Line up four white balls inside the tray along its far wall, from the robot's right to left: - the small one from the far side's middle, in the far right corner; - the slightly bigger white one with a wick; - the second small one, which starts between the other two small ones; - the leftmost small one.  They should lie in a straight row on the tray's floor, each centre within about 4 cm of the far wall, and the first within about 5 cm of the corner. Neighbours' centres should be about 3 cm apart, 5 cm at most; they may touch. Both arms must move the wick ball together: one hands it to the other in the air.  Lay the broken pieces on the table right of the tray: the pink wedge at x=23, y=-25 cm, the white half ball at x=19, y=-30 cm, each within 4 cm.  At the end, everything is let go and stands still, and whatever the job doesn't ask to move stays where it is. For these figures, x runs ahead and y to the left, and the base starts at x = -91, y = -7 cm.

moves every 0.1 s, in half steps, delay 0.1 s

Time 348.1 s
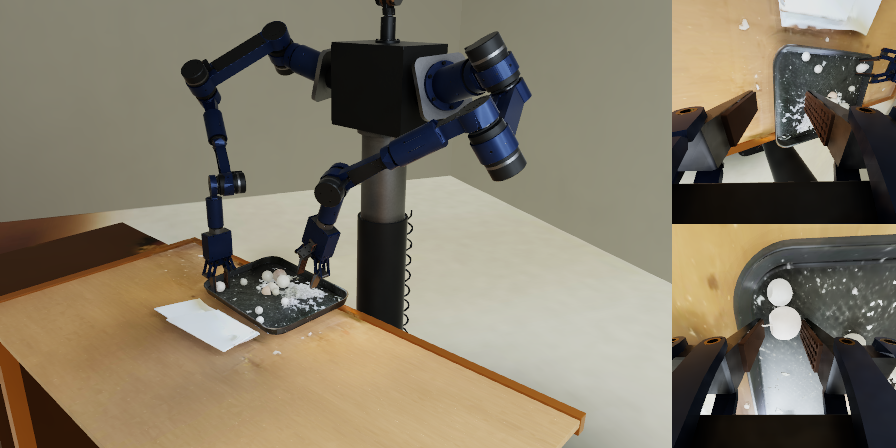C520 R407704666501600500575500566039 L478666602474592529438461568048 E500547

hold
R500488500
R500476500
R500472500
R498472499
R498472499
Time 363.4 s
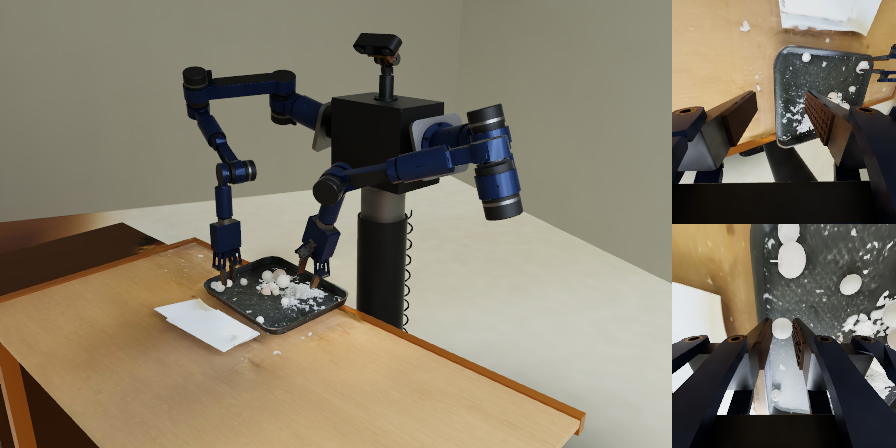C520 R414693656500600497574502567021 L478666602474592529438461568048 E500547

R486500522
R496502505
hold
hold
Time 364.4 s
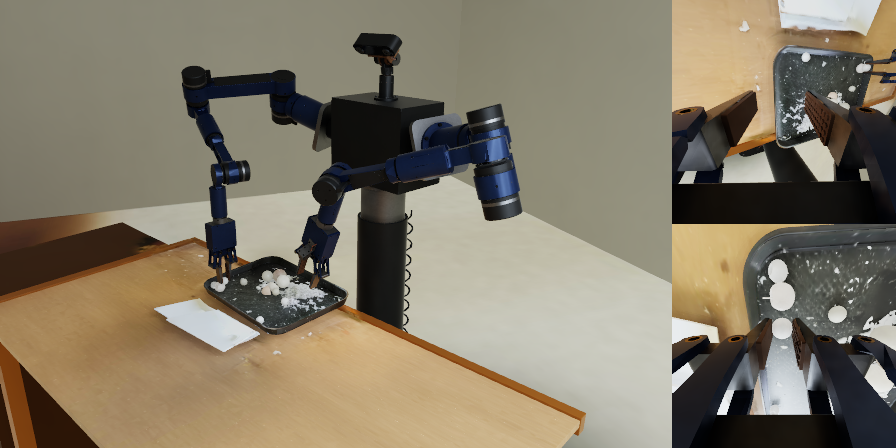C520 R411695662501600500576500565021 L478666602474592529438461568048 E500547

R499514502
R500512500
R501510498
R498510499
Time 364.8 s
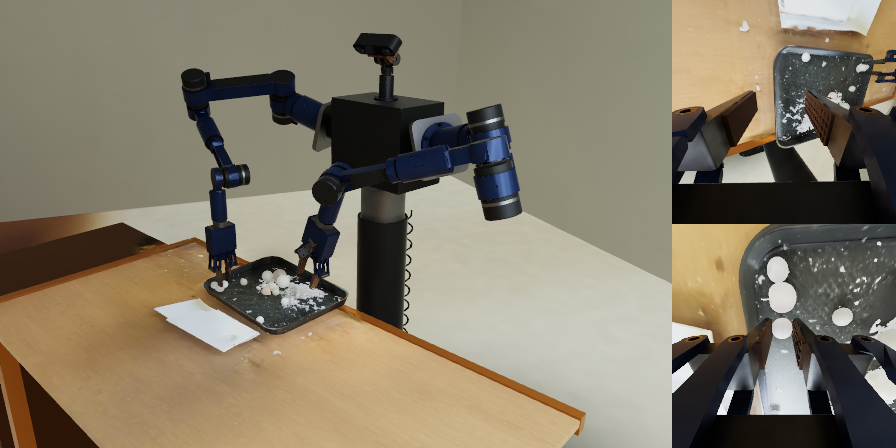C520 R411698662501600500576499565021 L478666602474592529438461568048 E500547

R500510500
R500508500
R500508500
R500508500
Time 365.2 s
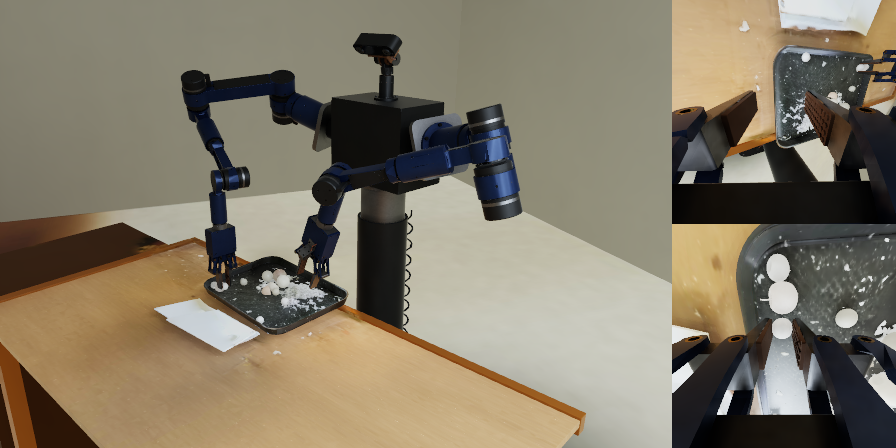C520 R411700662501600500576499565021 L478666602474592529438461568048 E500547

R500506500
R500506500
R500506500
R500506500
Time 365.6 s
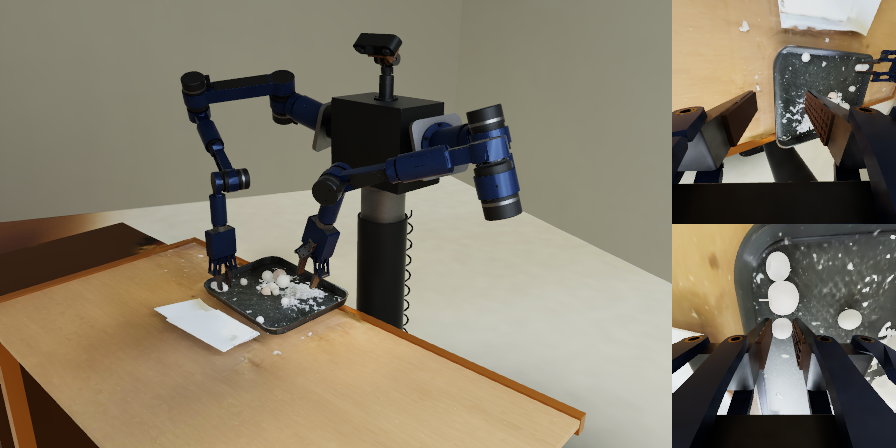C520 R410701662501600500576499565021 L478666602474592529438461568048 E500547

R498506499
R500504500
R500504500
R500506500
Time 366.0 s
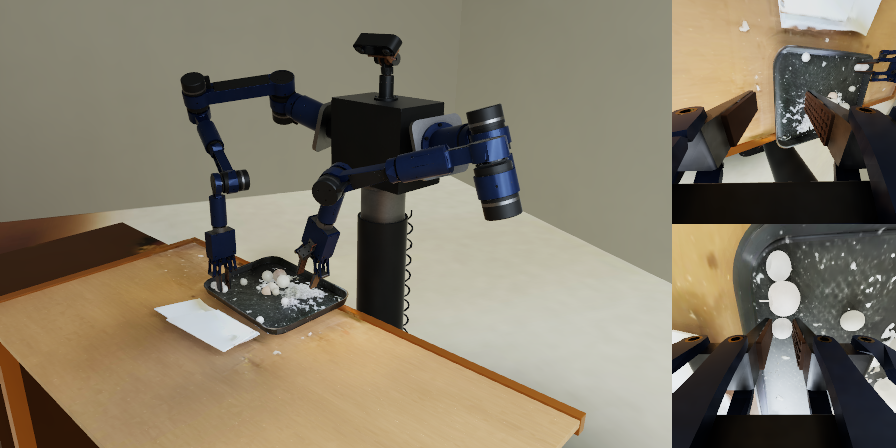C520 R410702662501600500576499565021 L478666602474592529438461568048 E500547

R500506500
R500506500
R500506500
hold
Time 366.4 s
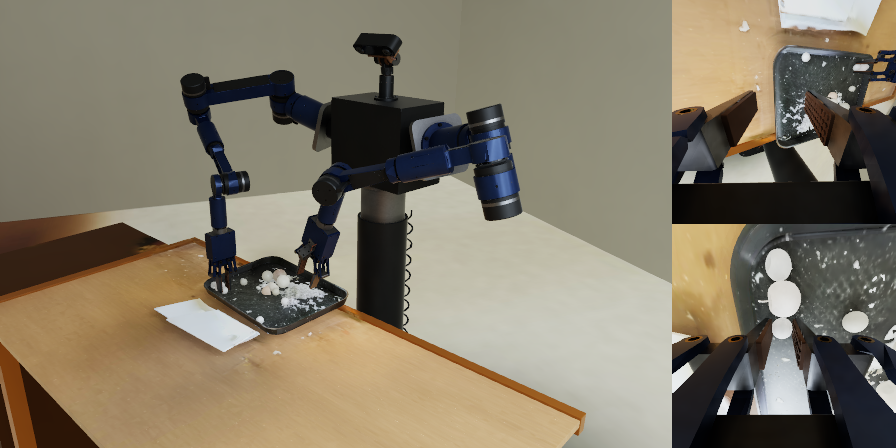C520 R410703662501600500576499565021 L478666602474592529438461568048 E500547

hold
hold
hold
R500500500500500500514
R498500499500500500507
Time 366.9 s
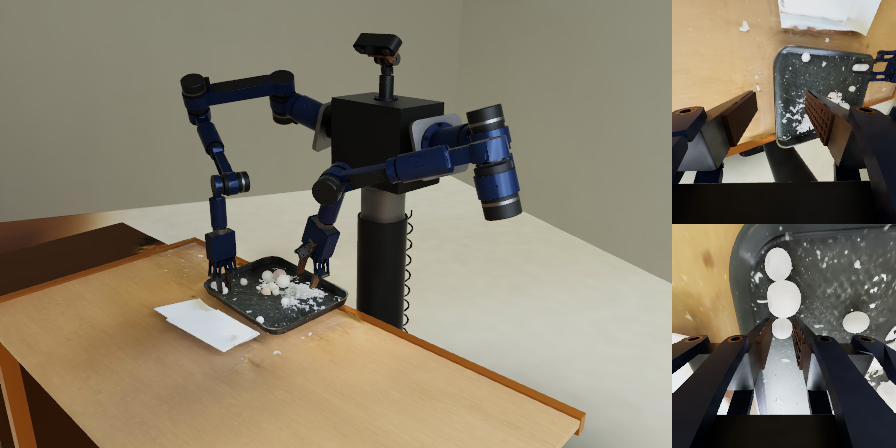C520 R410703662501600500576499565022 L478666602474592529438461568048 E500547

hold
hold
hold
hold
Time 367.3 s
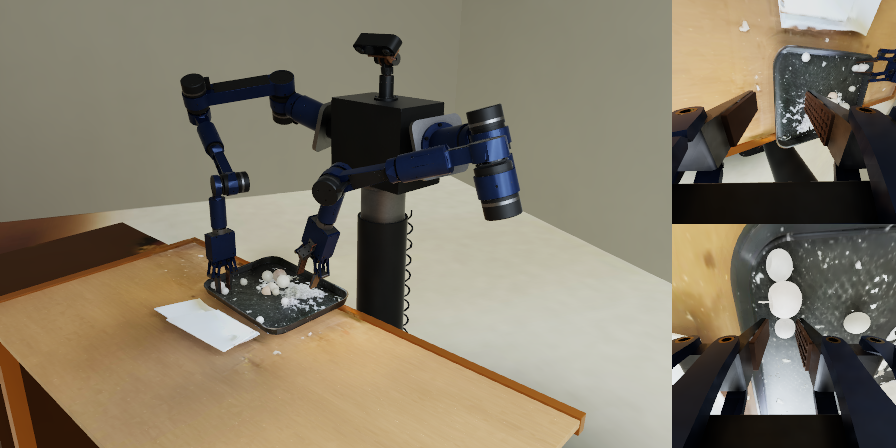C520 R410703662501600500576499565028 L478666602474592529438461568048 E500547

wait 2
R502490501
R502478501
R500472497
R498472499
R498474499
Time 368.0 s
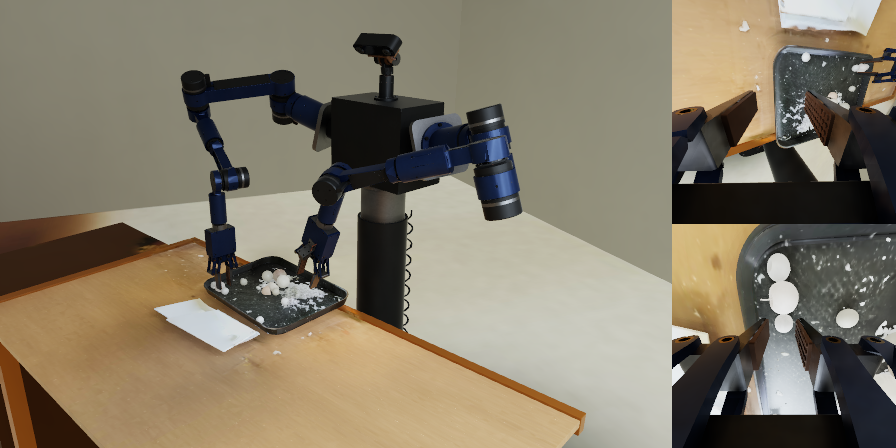C520 R410699662501600500575499566028 L478666602474592529438461568048 E500547

R498474499
R498472499
R498474499
R498486499
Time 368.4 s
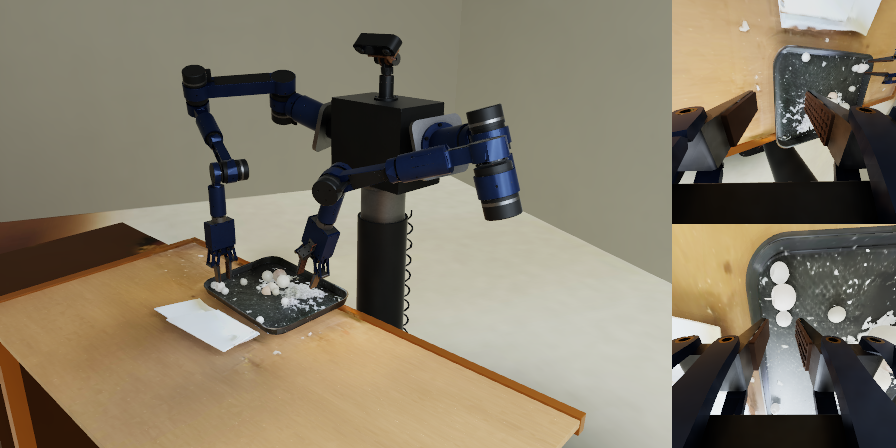C520 R410693662501600500576499566028 L478666602474592529438461568048 E500547

hold
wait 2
R501502498500498500500
R504502490499492502500
R509504478499482502500
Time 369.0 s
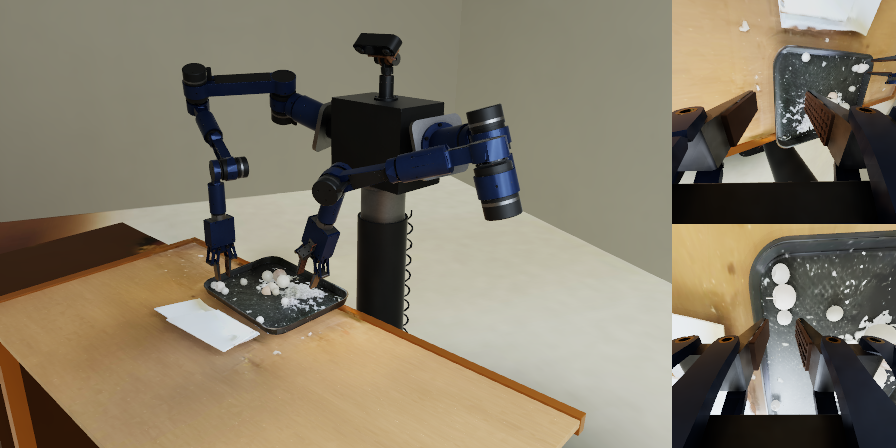C520 R411692662501600500575500567028 L478666602474592529438461568049 E500547

R515504471497472500500
R517504462497466500500
R521506455497460503500
R529506449496454502500
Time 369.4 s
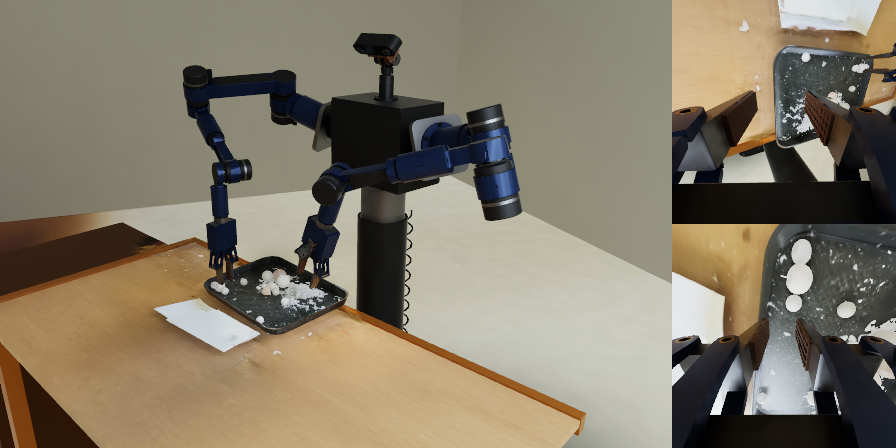C520 R413693655500600498557501582028 L478666602474592529438461568049 E500547

R536506444496450502500
R536504441497448503500
R540504442497446503500
R546504442496444505500
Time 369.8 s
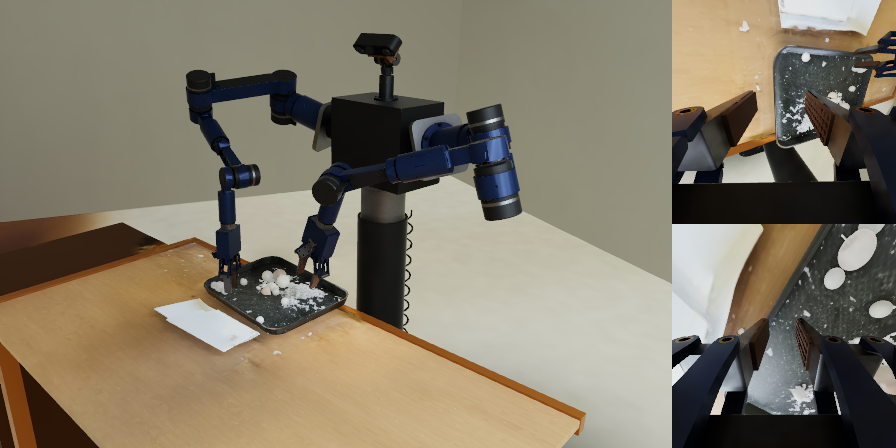C520 R420694643500600495521505598028 L478666602474592529438461568049 E500547

R549504442496444505500
R549504444496444505500
R548504449496446505500
R548502452496450505500
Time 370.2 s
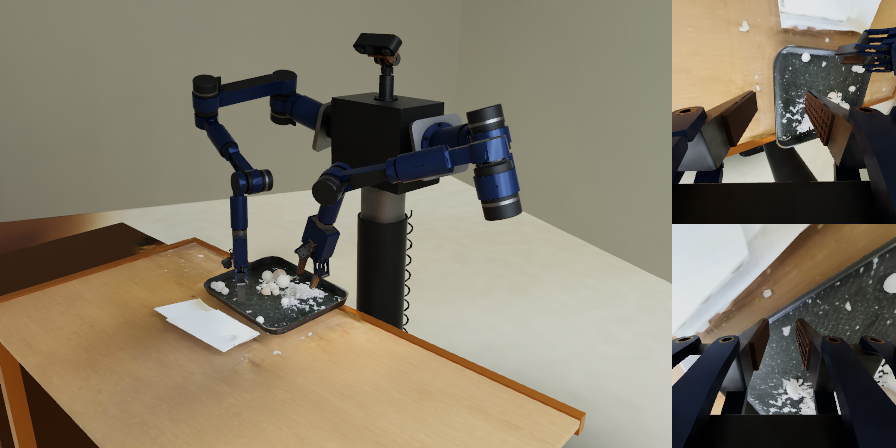C520 R430695631499600492477507597028 L478666602474592529438461568049 E500547

R545500457498454506500
R543502463498458506500
R538502469497464503500
R531500477499472502500
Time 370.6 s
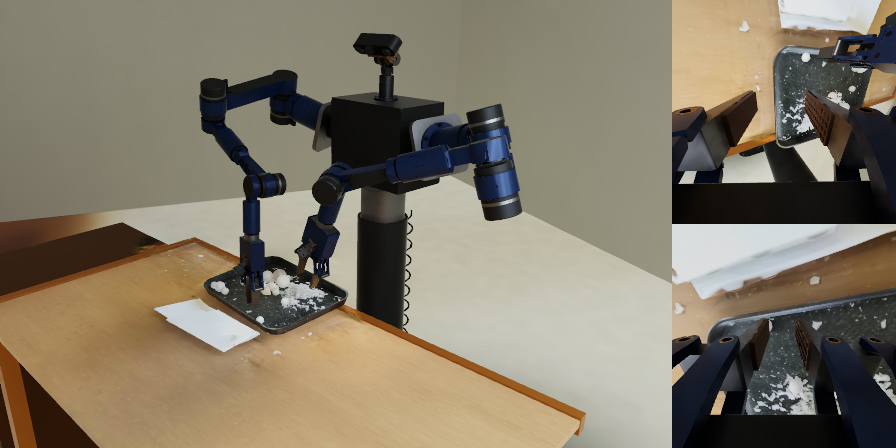C520 R439695622498599489445508583028 L478666602474592529438461568049 E500547

R523500483499480502500
R514500491499490502500
R504500495
hold
